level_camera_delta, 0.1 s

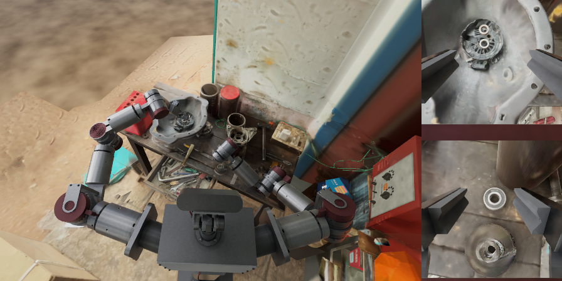R 108 1144 671, 16 83 53, 96 0 -28, 57. L -150 956 809, 22 87 43, 89 0 -46, 82. Camera 1208, 2 83 56, 100 -2 0

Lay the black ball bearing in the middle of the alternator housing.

R500499500500500501501 L500500500500500500501
